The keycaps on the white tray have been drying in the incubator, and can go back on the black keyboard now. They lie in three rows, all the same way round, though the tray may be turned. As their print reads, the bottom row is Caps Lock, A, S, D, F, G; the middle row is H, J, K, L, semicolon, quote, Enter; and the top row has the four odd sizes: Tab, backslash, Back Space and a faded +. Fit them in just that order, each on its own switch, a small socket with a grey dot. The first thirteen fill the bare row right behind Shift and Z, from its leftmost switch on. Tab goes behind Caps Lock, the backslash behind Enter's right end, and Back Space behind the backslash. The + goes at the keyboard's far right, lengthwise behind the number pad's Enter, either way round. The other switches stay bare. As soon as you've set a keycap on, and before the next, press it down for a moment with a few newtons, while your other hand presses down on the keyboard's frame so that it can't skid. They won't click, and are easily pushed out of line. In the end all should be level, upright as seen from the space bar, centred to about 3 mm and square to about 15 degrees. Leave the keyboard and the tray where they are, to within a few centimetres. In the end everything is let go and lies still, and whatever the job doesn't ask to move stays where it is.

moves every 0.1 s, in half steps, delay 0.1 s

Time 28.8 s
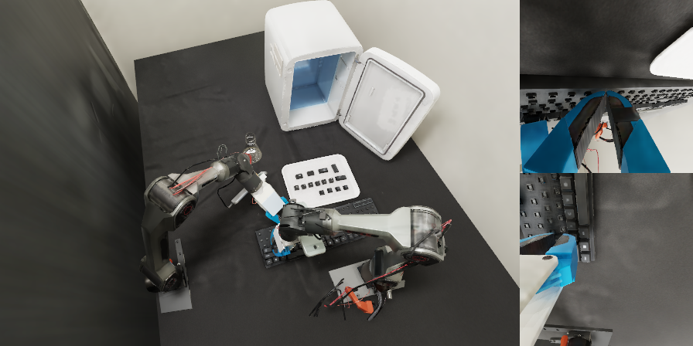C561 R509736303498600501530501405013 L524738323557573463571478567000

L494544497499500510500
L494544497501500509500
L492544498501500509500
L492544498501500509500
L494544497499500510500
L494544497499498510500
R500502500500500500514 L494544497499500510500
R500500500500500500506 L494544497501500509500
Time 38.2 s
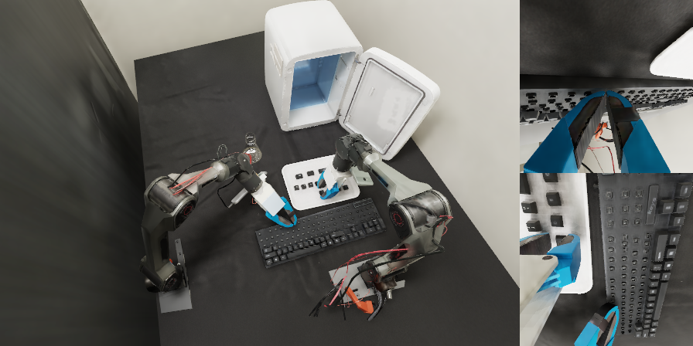C561 R553740354501600498523498403028 L524738323557573463571478567000

L494544497499500510500
L492544498501500509500
R500500500500500500481 L492544498501500509500
R500500500500500500481 L494544497501500509500
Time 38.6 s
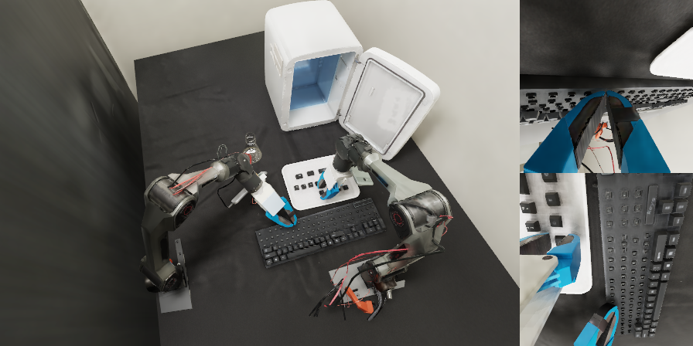C561 R553740354501600498523497403019 L524738323557573463571478567000

R500500500500500500490 L494544497499500510500
L492544498499500510500
L494544497501500509500
L494544497501500509500
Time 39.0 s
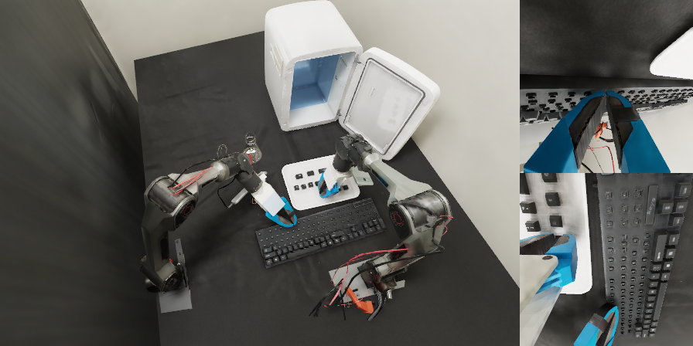C561 R553740354501600498523498403013 L524738323557573463571478567000

R500500500500500500506 L492544498501500509500
L492544498499500510500
R500478500504500502500 L492544498499498510500
R500456500506500503500 L494544497501500509500
R492448475509498504500 L494544497501500509500
R484448449509498504500 L494544497501500509500
R469466402505498504500 L492544498499500510500
R458484365499498503500 L492544498499500510500
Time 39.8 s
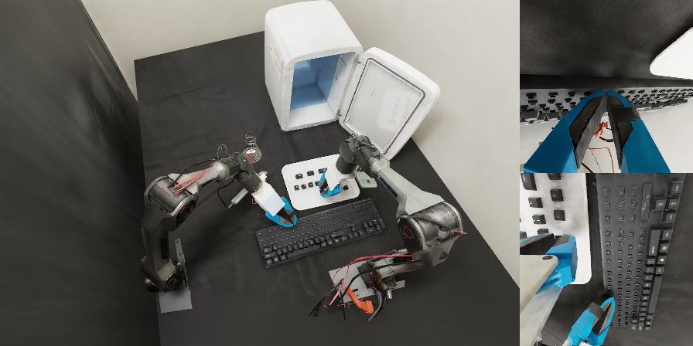C561 R550732348498600504525505403013 L524738323557573463571478567000

R455494346499498503500 L494544497501500509500
R455496343501498506500 L494544497501500509500
R449496352501500509500 L492544498501500509500
R443496358500500507500 L492544498499500510500
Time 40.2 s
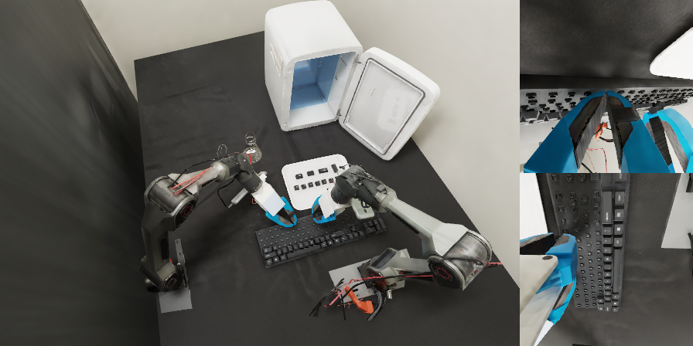C561 R542732322494600504528505404013 L524738323557573463571478567000

R416496383498500504500 L494544497499500510500
R394496404495500499500 L494544497499498510500
R385496449 L492544498501500509500
R382494480501500497500 L494544497501500509500
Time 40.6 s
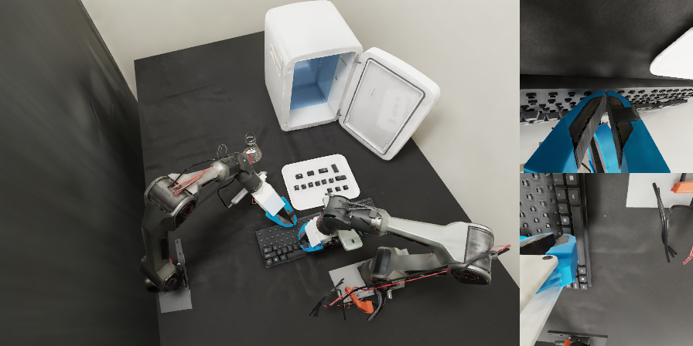C561 R527732304495600500530501405013 L524738323557573463571478567000

R411498503 L494544497501500509500
R435504512 L492544498499500510500
R465502511 L492544498499500510500
R480496509 L494544497501500509500
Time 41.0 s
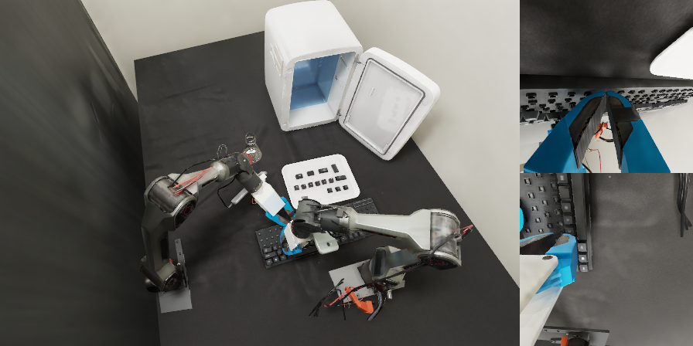C561 R516734303497600499530500405013 L524738323557573463571478567000

R486492508 L494544497501500509500
R486490508 L492544498501500509500
R488490507 L492544498499500510500
R488490507 L492544498499498510500
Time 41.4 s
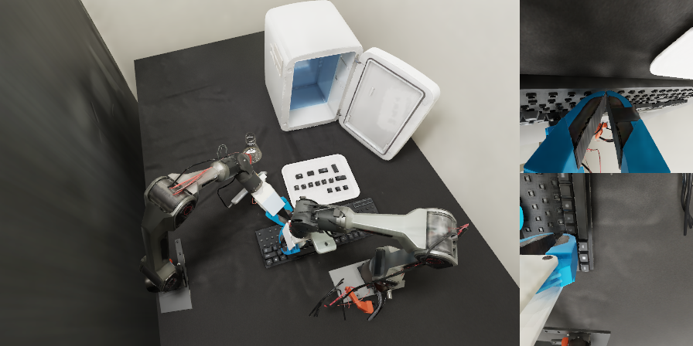C561 R515734304497600500530501405013 L524738323557573463571478567000

R491494505 L494544497499500510500
R495496503 L494544497501500509500
L494544497501500509500
L494544497501500509500
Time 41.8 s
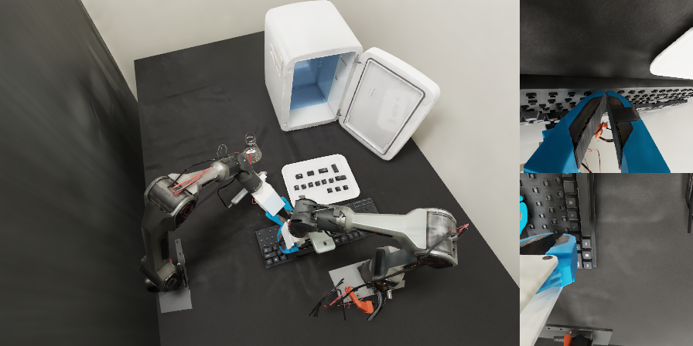C561 R514733305496600501530502405013 L524738323557573463571478567000

L492544498499500510500
L492544498499500510500
R499506498 L494544497501500509500
R495510496 L494544497501500509500
R491514496499500498500 L492544498501500509500
R494514497 L492544498499500510500
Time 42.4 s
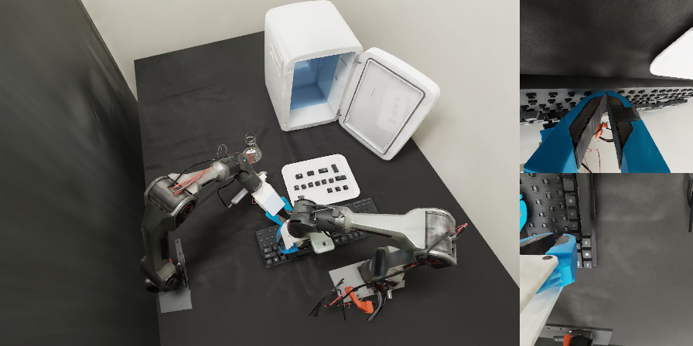C561 R513734304496600501530502405013 L524738323557573463571478567000

R495514499 L494544497499500510500
R493512500499500498500 L494544497499500510500
R495510499 L492544498501500509500
R497506499 L494544497501500509500
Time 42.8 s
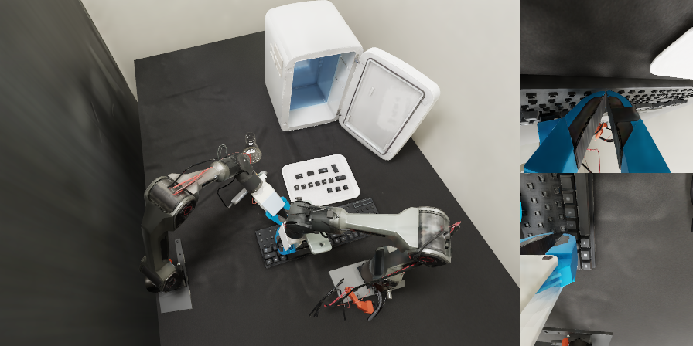C561 R513736304498600500530501405013 L524738323557573463571478567000

L494544497501500509500
L492544498499500510500
L492544498499500510500
L494544497501500509500
L494544497501500509500
L494544497501500509500
L494544497499500510500
R499498498500500500514 L492544498499500510500
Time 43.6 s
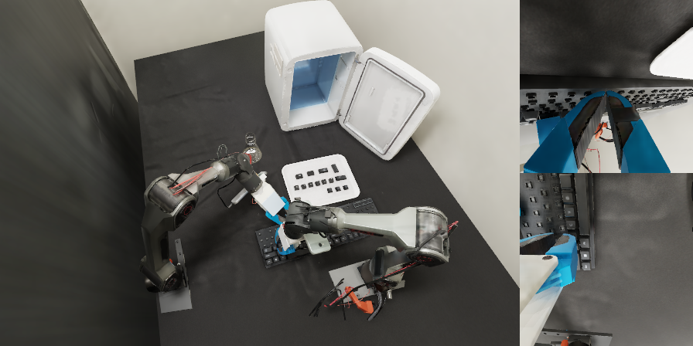C561 R513737304498600500530501405013 L524738323557573463571478567000

R499500498500500500506 L494544497501500509500
R502500499 L494544497501500509500
R503502498 L492544498501500509500
R503502498 L492544498499500510500
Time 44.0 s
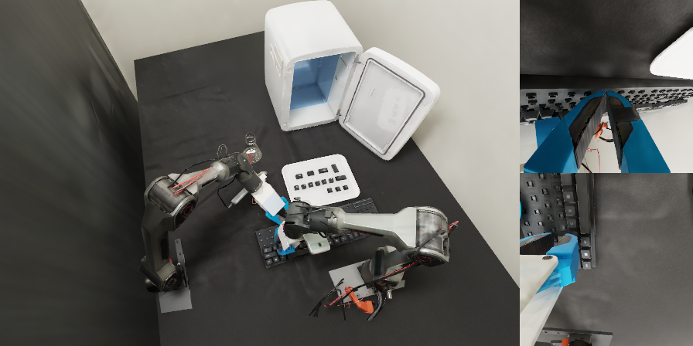C561 R512736304498600501530501405019 L524738323557573463571478567000

R503502498 L494544497499500510500
L494544497499500510500
R503496498498502497500 L492544498501500509500
R503492498496502493500 L494544497501500509500
R500490500497500495500 L494544497501500509500
R502492499 L492544498499500510500
R503496498 L492544498499500510500
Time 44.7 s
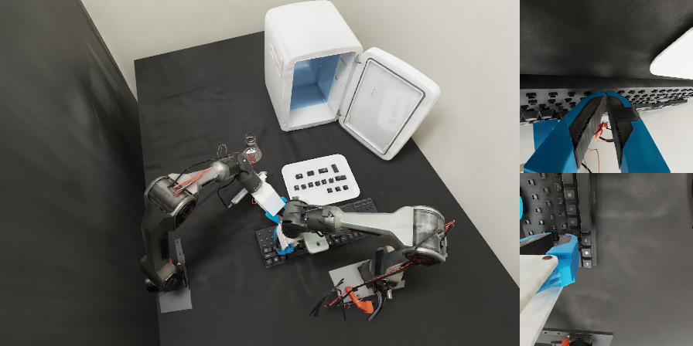C561 R512735304499600500530500405019 L524738323557573463571478567000

R502498496 L494544497501500509500
L494544497501500509500
L492544498501500509500
L492544498499500510500
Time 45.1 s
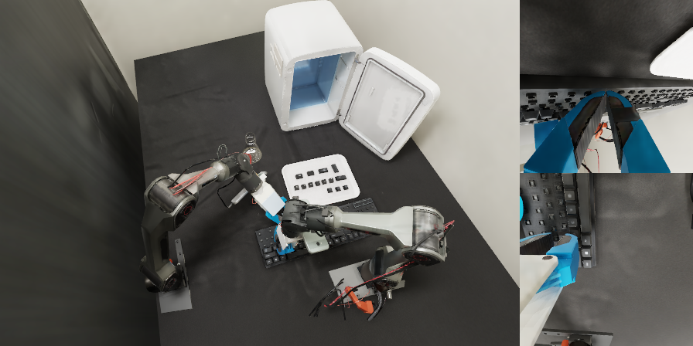C561 R512735304500600500530500405019 L524738323557573463571478567000

L494544497499500510500
L494544497499500510500
L492544498501500509500
L492544498501500509500
R505502504507502500487 L492544498501500509500
